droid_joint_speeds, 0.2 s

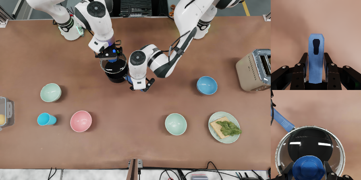R joints 30 4 16 -123 -1 126 42, 375 -127 212, -1 -1 -100, 9 -100 0, 63. L joints -35 42 -12 -86 11 127 -102, 512 31 86, 0 0 -100, 76 -65 0, 33. Camera 827 26 940, -32 -1 -95, 0 100 -1

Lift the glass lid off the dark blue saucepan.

[0.00, -0.01, 0.00, -0.02, 0.00, 0.04, 0.00, 0.75, 0.00, 0.00, 0.00, 0.00, 0.00, 0.01, 0.00, 0.44]
